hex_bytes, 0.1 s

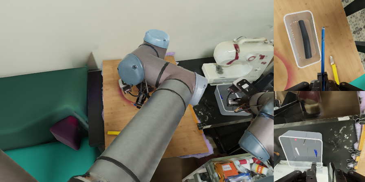R 418 610 381, 9 82 57, -99 11 1, 29. L 16 619 363, -15 97 -18, -28 -21 -94, 6. Camera 785, 1 82 58, 100 -1 0

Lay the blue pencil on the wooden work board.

800800800800800800A8978084483E81A84D9AAFEF
